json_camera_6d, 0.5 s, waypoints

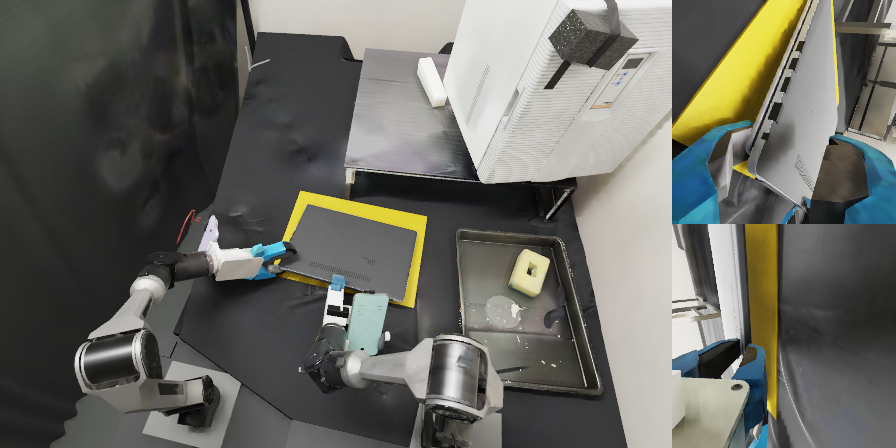R -1 147 983, 11 -30 95, -12 94 31, 10. L -122 89 1018, 74 -10 66, 38 -75 -54, 50. Camera 969, 1 -53 -85
{"right": {"position": [-0.001, 0.147, 0.983], "rotation": [0.987, 0.147, -0.066, -0.120, 0.942, 0.312], "gripper": 0.010}, "left": {"position": [-0.122, 0.089, 1.018], "rotation": [-0.550, -0.653, 0.520, 0.384, -0.751, -0.538], "gripper": 0.050}}

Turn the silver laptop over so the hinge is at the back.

{"right": {"position": [-0.001, 0.147, 0.983], "rotation": [0.987, 0.147, -0.066, -0.120, 0.942, 0.312], "gripper": 0.000}, "left": {"position": [-0.122, 0.093, 1.022], "rotation": [-0.558, -0.645, 0.522, 0.386, -0.758, -0.525], "gripper": 0.050}}
